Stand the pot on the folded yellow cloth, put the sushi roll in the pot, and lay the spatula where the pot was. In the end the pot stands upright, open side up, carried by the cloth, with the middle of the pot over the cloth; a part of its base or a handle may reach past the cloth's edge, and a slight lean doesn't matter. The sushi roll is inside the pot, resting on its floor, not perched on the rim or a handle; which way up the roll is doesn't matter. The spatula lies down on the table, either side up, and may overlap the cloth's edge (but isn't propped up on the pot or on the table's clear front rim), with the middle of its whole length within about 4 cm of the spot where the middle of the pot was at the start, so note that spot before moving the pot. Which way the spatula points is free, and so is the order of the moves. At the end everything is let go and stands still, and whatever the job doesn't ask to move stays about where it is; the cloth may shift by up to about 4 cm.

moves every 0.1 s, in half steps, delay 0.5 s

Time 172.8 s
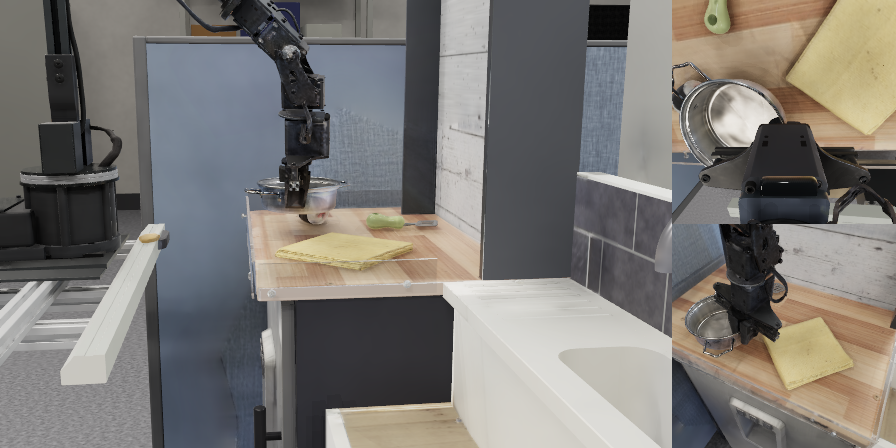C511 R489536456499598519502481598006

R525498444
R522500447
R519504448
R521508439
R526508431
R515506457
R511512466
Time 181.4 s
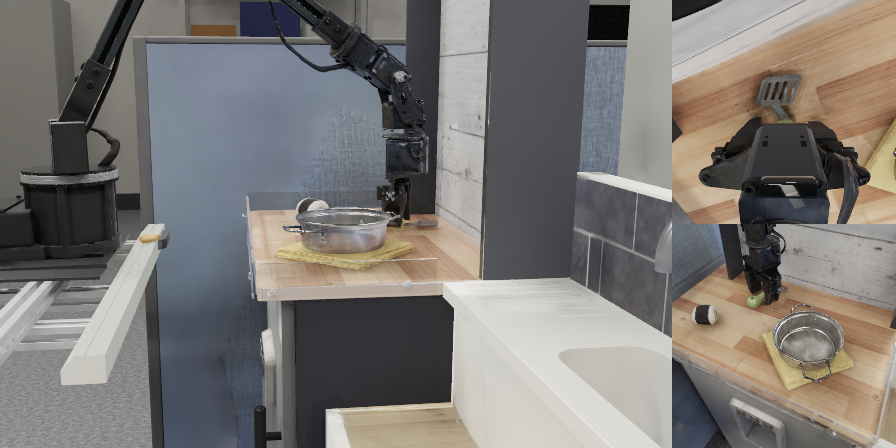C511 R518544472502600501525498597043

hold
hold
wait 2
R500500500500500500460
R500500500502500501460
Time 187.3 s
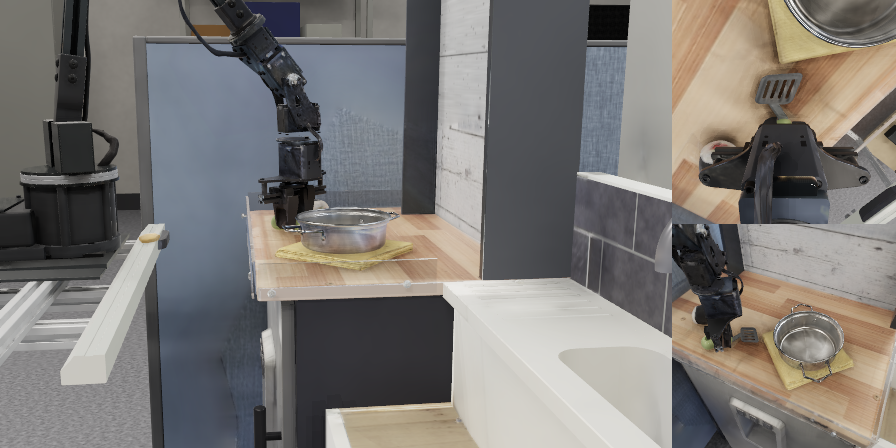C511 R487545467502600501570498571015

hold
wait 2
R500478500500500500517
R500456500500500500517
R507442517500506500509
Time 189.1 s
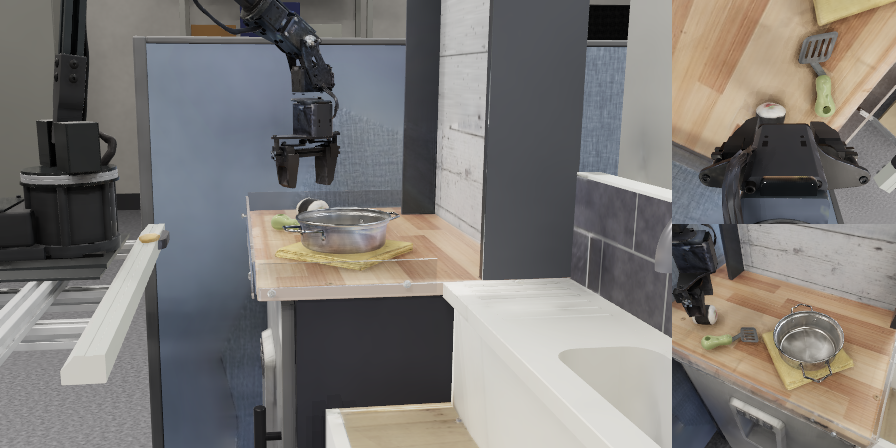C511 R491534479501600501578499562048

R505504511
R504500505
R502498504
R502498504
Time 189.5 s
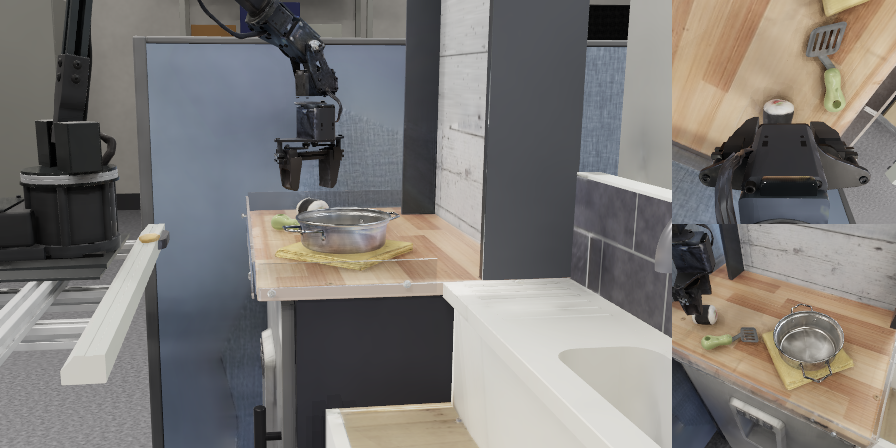C511 R492535482500600501581500559048

R502498504
R502498504
R500498503
hold
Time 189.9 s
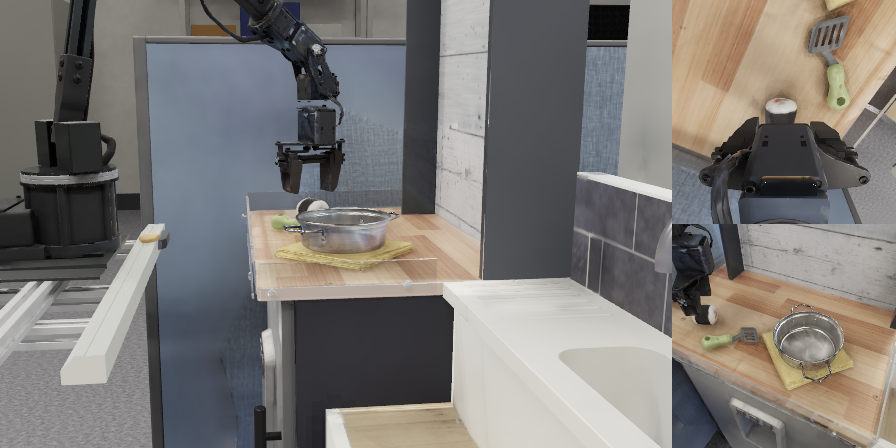C511 R492536483499600500582500558048

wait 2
R498512499
R497522498
R497520498
R495520497
R495522497
R493522495
R495514497
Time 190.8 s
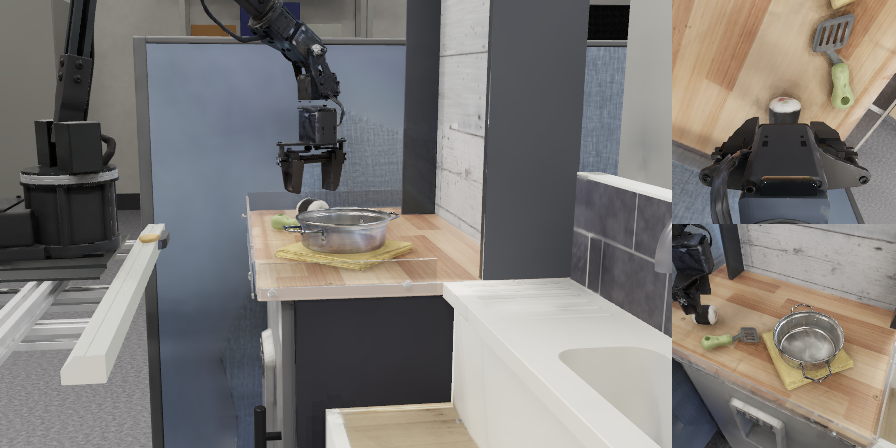C511 R493537484501600502582498558048

R495514497
R495516497
R493520495
R495520497
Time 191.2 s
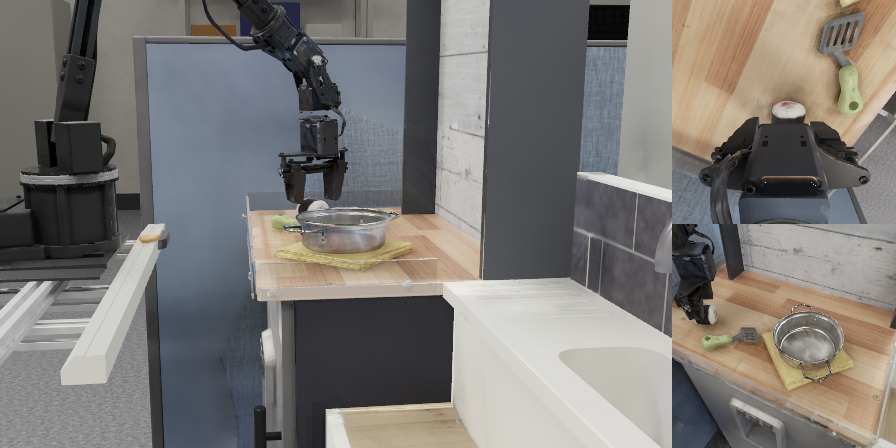C511 R493540484502600502582498558048

R495514497
R495508497
R494504498
R495504497
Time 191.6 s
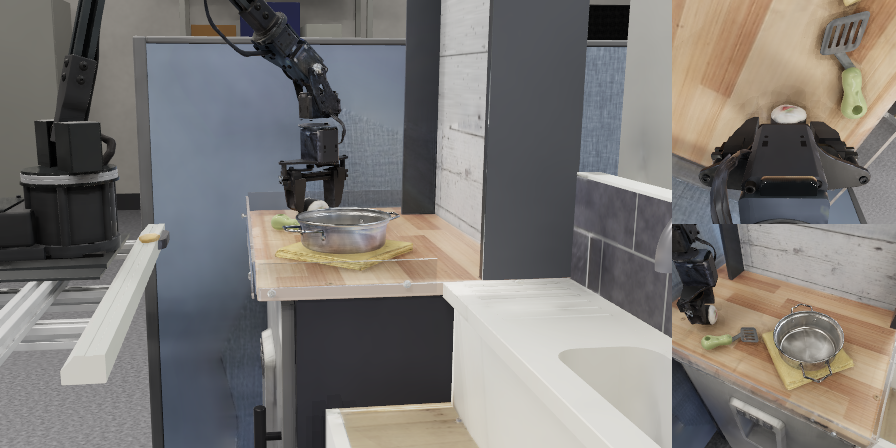C511 R493542484502600502582498558048

R497504498
R497504498
R497502498
hold
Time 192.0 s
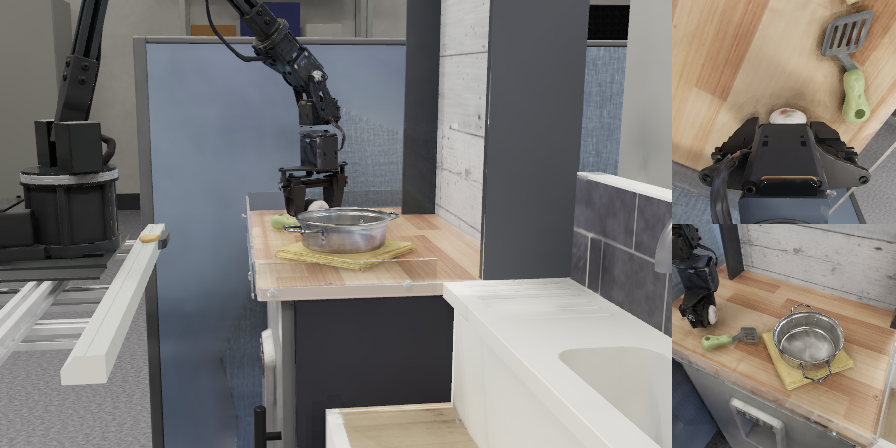C511 R493544484501600501582498558048

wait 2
R500500500500500500460
R500500500500500500460
R500500500500500500466
R500500500500500500478
R500500500500500500478
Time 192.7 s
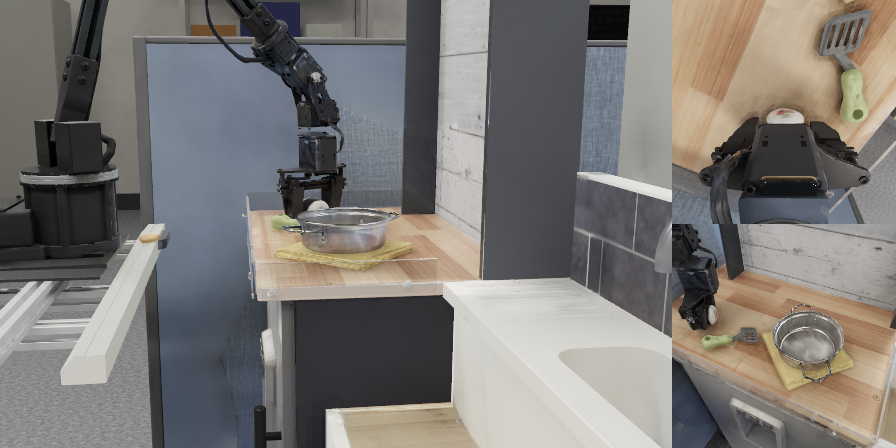C511 R492545483501600501582499558048

R500500500500500500478
R502478501
R504454501
R506440502
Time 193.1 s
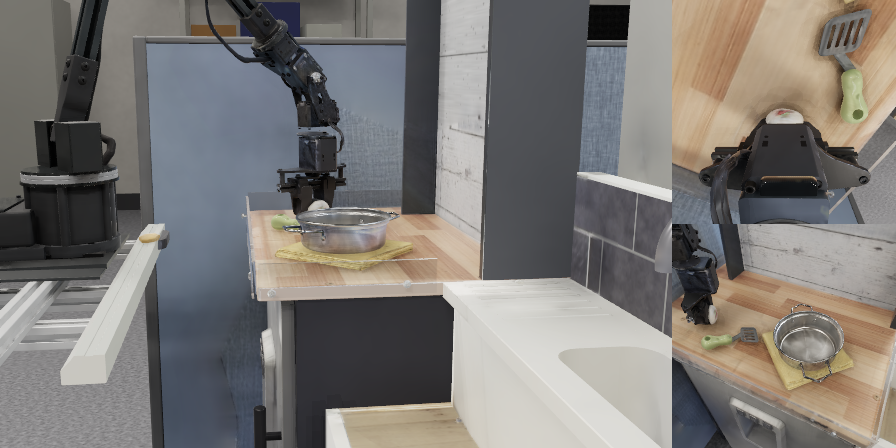C511 R492545483501600501582499558023

R512434504
R510454502
R509478501
R504490501
R503492500
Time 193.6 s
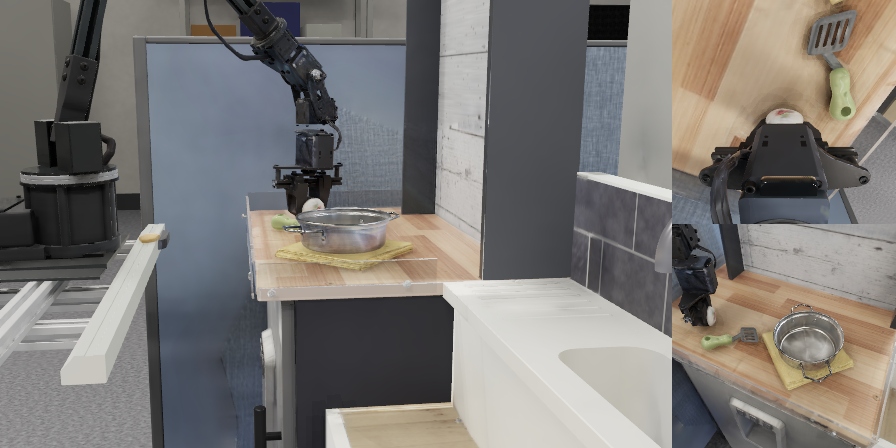C511 R491542482497600499582503558023

R502492501
R503492500
R503494500
R502496501
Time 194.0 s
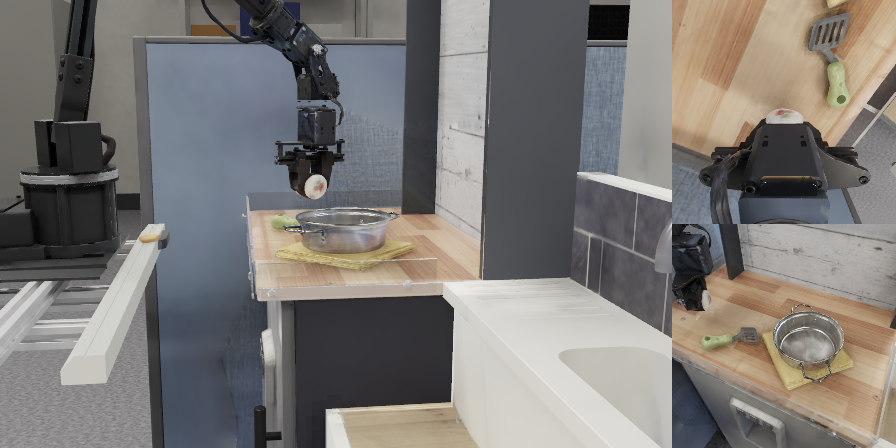C511 R491536483498600500582502558023

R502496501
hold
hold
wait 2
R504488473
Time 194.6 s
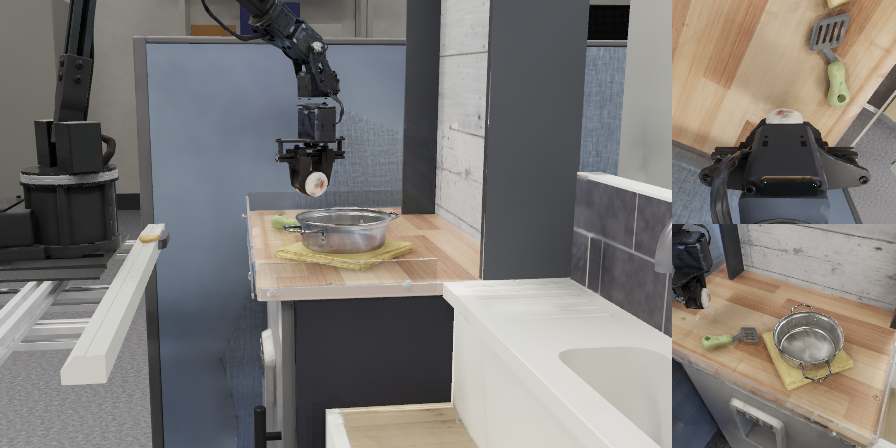C511 R492535483499600500582501558023

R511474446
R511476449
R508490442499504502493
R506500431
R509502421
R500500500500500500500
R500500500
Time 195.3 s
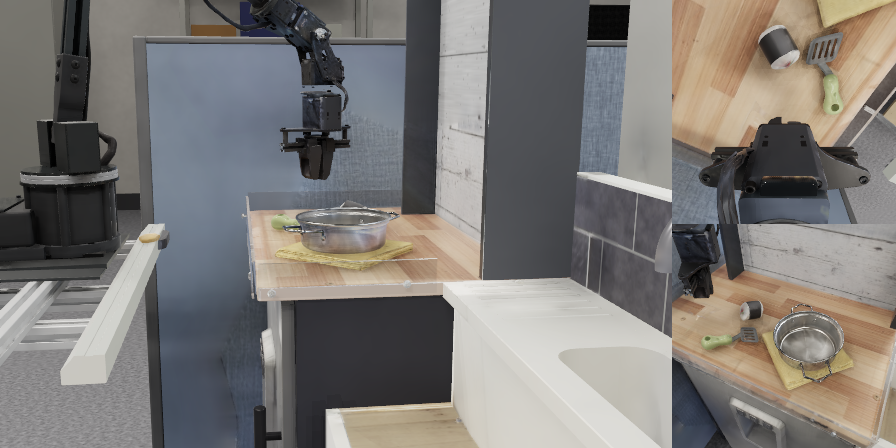C511 R494531479500600501582499558004

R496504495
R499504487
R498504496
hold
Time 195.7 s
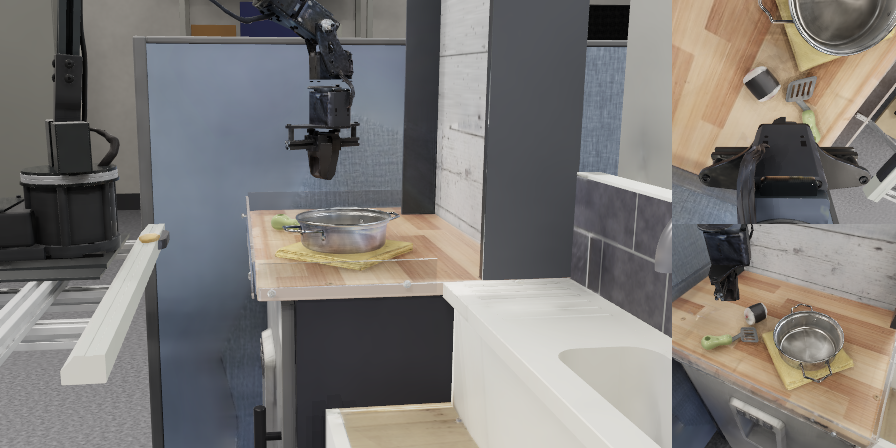C511 R496530467500600501582500557000

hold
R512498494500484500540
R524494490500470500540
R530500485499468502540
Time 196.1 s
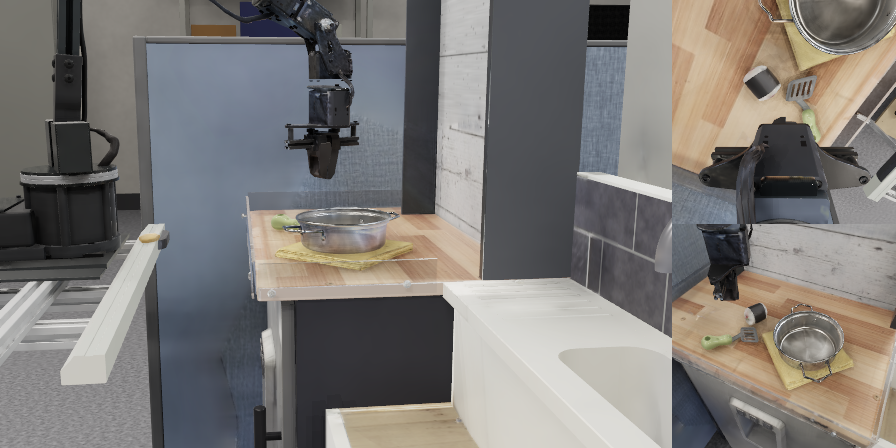C511 R496530468500600501582500558000

R538506485499468502519
R528522488499470504506
R519530491499474504500
R512528494499480502500
R508524499500482500500
R506522499500482500500
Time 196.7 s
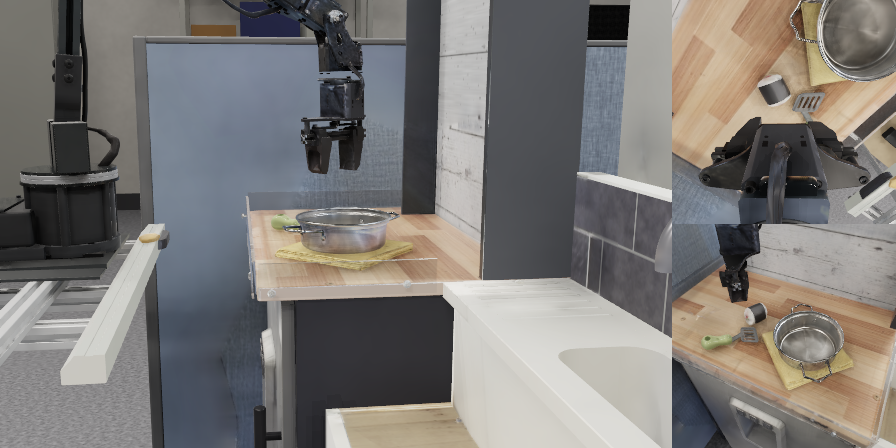C511 R500528466502600501567498574047

R504522498500482503500
R502520497500484503500
R500520500500480503500
R499522502500472503500
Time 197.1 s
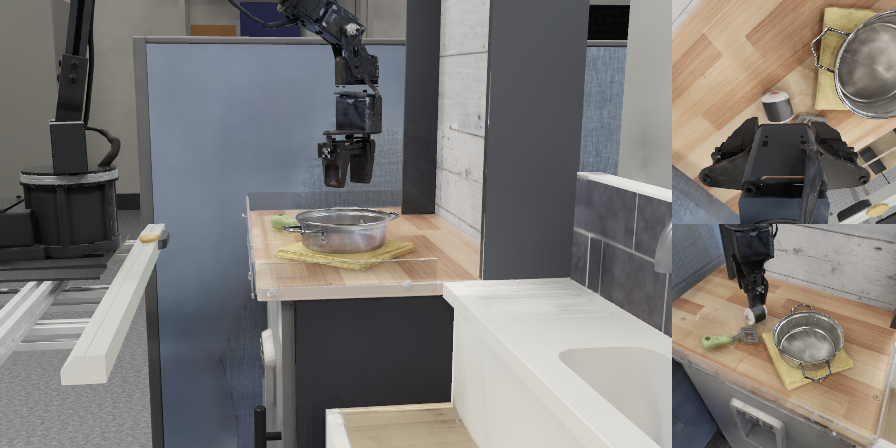C511 R504532464500600500552500586049

R499518502502480501500
R500512500
R500506500
R497506500
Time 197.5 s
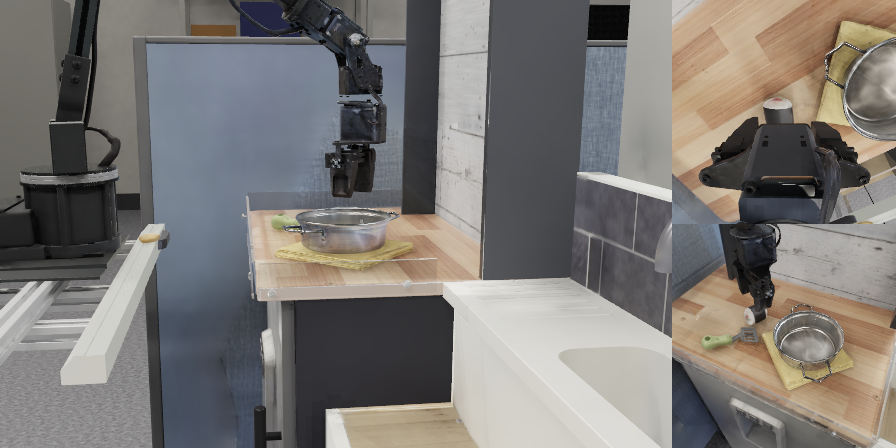C511 R505534464500600500539500592049

R497506500
R499506502
R498506499
R498506499
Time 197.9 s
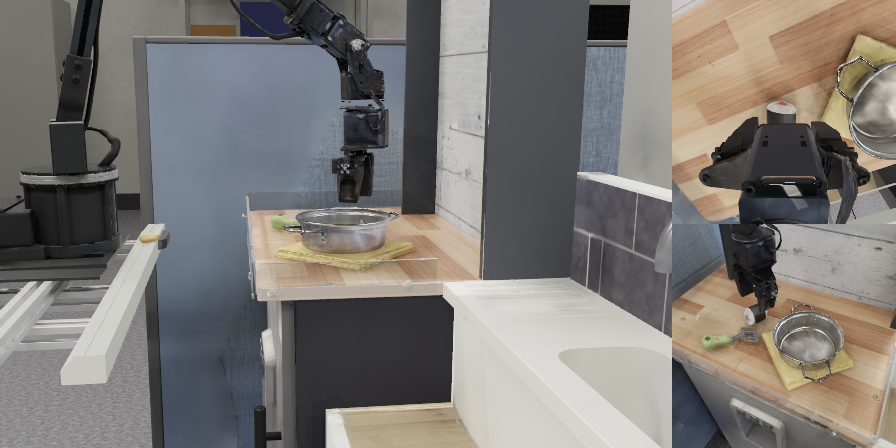C511 R506536465501600501528499596049

hold
hold
hold
hold
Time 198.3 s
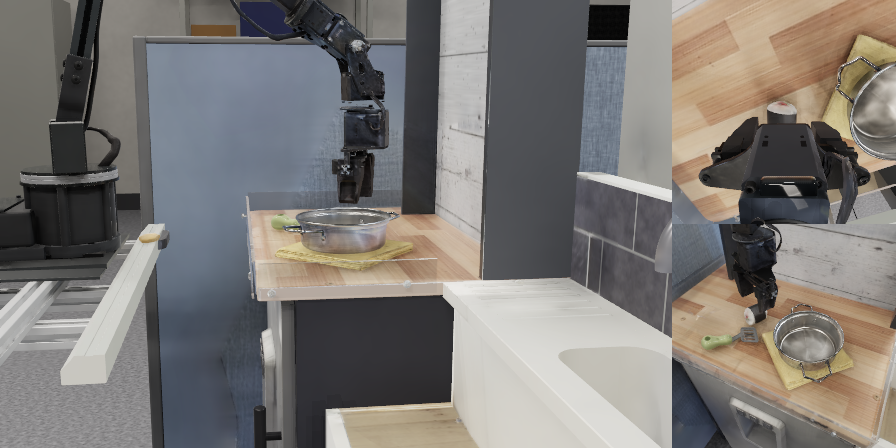C511 R506536465501600501528499596049

R499506502
R498510506
R498514506
R498514506
R499514504498502499500
R499514504
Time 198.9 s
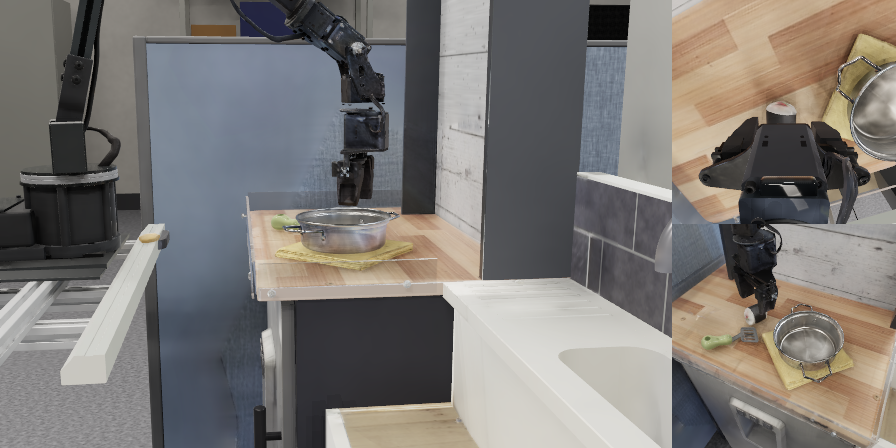C511 R505537465501600501528499596049

R498516503
R498514503
R498514503
R499514502
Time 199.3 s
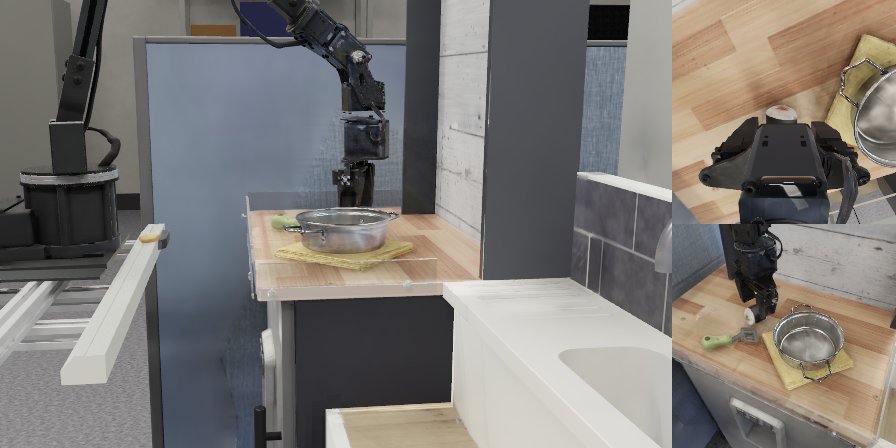C511 R506539465501600501529499596049

R499516502
R499514502
R499506502
hold
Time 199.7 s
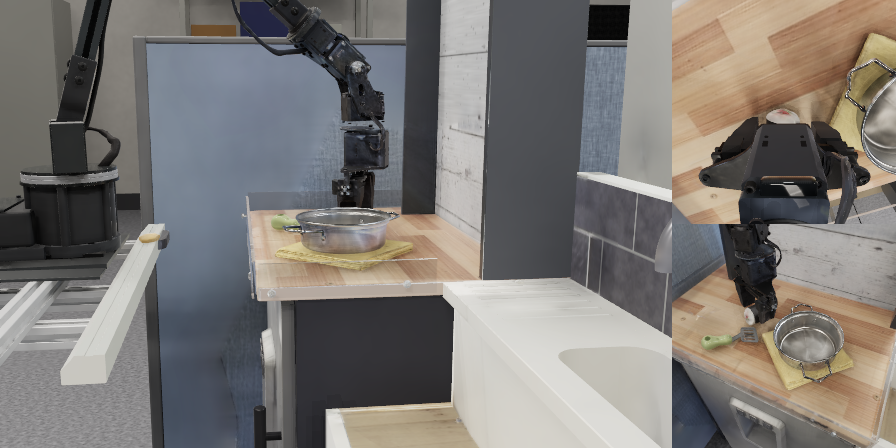C511 R506542465502600501529498596049

hold
hold
R499500502500500500460
R499500502499500502460
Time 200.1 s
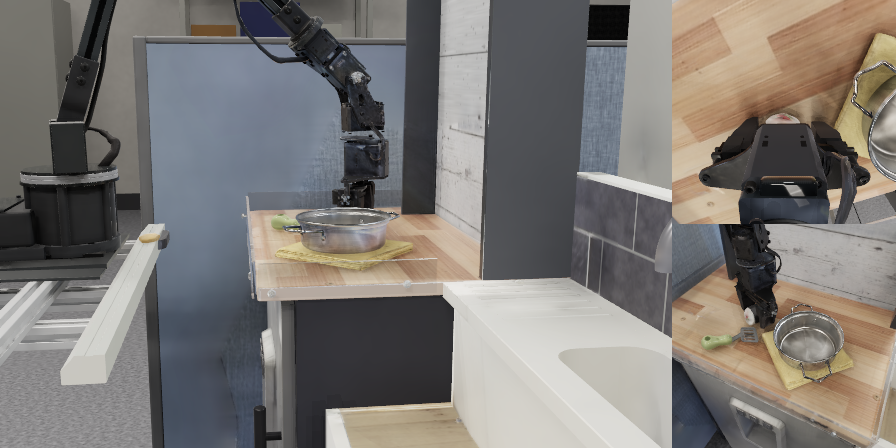C511 R506545465501600501529499596049

R500500500500500500465
R502500501500500500479
R500500500500500500479
R500500500500500500479
R503472500
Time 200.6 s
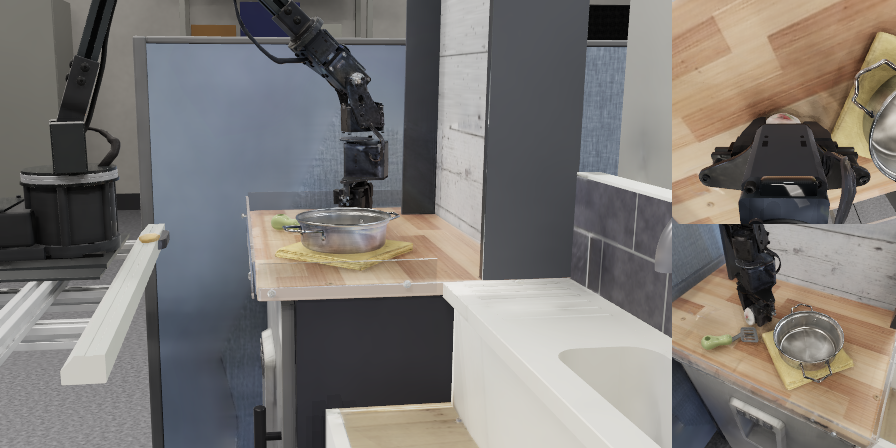C511 R506545465501600501529499596029

R503446500
R504432501
R513422502502498494490
R510450500
R507476500
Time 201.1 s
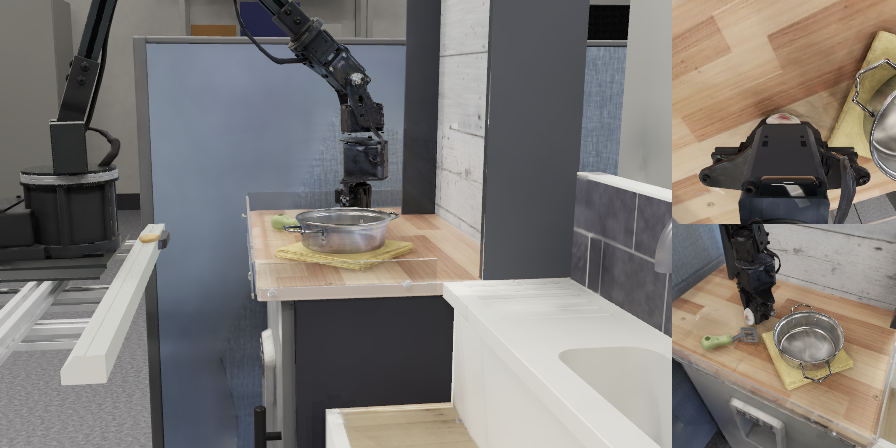C511 R505545465500600500529500596022

R504492498
R501494498
R504492498
R504492498
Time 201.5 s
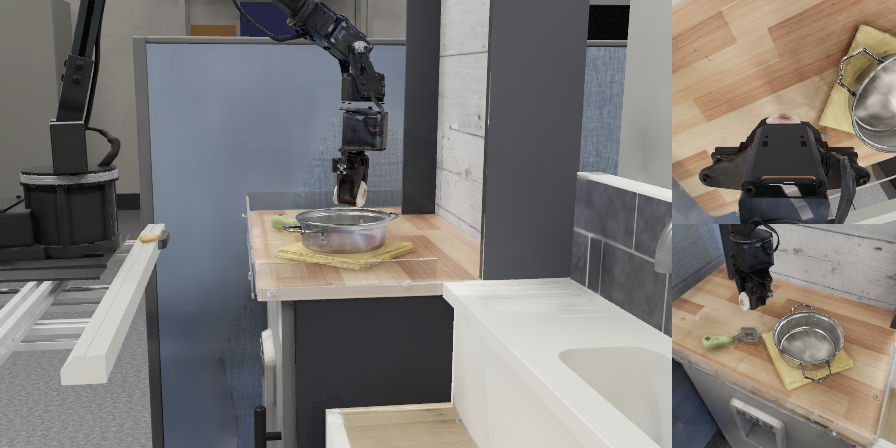C511 R504535465497600500529501596022

R503494500
hold
hold
hold
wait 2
